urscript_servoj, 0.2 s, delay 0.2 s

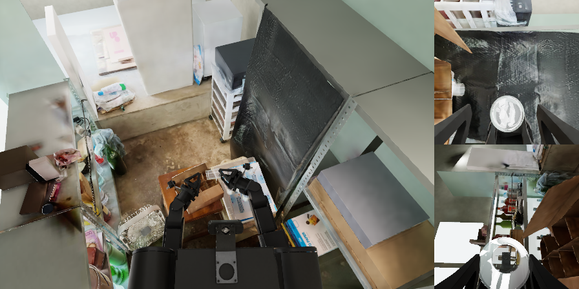R joints -11 5 13 -92 -94 -10 46, 460 -16 173, 53 85 -2, 3 -4 -100, 48. L joints -2 -1 -4 104 90 11 -28, 440 92 167, 85 -53 0, 0 0 100, 66. Camera -110 39 1289, 55 -3 -84, -3 -100 2
servoj([-0.1887, 0.0831, 0.2204, -1.6075, -1.6447, -0.1801, 0.8019]) # right
rq_move(133) # right
servoj([-0.0428, -0.0121, -0.0658, 1.8132, 1.5777, 0.1938, -0.4897]) # left
rq_move(88) # left

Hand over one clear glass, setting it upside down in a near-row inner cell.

servoj([-0.1771, 0.0630, 0.2144, -1.5957, -1.6592, -0.1824, 0.7957]) # right
rq_move(160) # right
servoj([-0.0426, -0.0229, -0.0673, 1.8048, 1.5772, 0.1859, -0.4913]) # left
rq_move(86) # left
